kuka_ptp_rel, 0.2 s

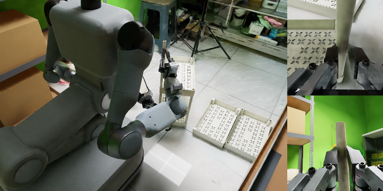R joints -108 72 46 118 56 32 -68, 261 -165 556, 55 63 54, 75 -66 0, 14. L joints 75 -73 16 -93 5 11 13, 264 -169 135, 40 -76 -50, -88 -47 0, 14. Camera -498 -622 1054, 59 45 -67, 61 -79 0

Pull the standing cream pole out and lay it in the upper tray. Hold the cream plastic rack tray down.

R: PTP_REL {A1 -0.57, A2 -0.30, A3 0.82, A4 1.67, A5 0.21, A6 -0.92, A7 0.94}
R: GRIP(0.0)
L: PTP_REL {A1 -0.03, A2 0.03, A3 0.04, A4 0.00, A5 -0.05, A6 0.00, A7 -0.02}
L: GRIP(0.0)
